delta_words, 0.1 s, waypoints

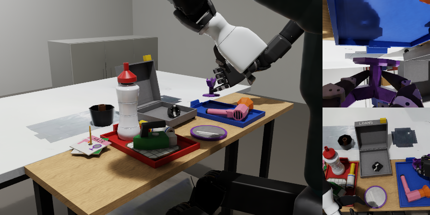R 191 281 1124, -80 54 27, -37 -8 -93, 16, tips 20 74 203, 16 112 201, 3 69 135, -20 76 137, -43 84 138. L 198 151 766, 27 74 62, 67 32 -67, 60, tips 4 75 186, 9 154 181, 20 97 133, 42 104 129, 65 111 125. Camera 349, 0 29 96, 100 0 0

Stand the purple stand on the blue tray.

R right 1 down 5 near 3 tipaway 5 ccw 2 tipleft 1 close 16t500500500i500500500l500500500 L right 0 tipaway 0 open 3t500501500i500499500l500500500
